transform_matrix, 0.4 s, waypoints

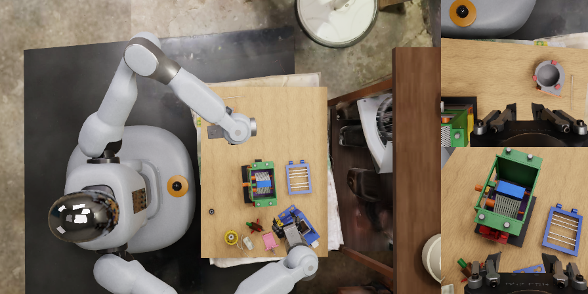R 588 -141 214, -4 37 -93, 96 26 6, 60. L 433 190 252, -1 0 -100, 2 100 0, 23. Camera 343 132 1992, 2 1 -100, 99 -12 2
right matrix: -0.265 0.963 -0.041 0.588 0.893 0.262 0.365 -0.141 0.362 0.060 -0.930 0.214; gripper: 0.060
left matrix: -1.000 0.022 -0.006 0.433 0.022 1.000 0.004 0.190 0.006 0.004 -1.000 0.252; gripper: 0.023

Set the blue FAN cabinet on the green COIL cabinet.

right matrix: -0.483 0.875 0.003 0.675 0.875 0.483 0.002 -0.213 0.000 0.003 -1.000 0.179
left matrix: -1.000 0.024 -0.006 0.434 0.024 1.000 0.006 0.189 0.006 0.006 -1.000 0.252
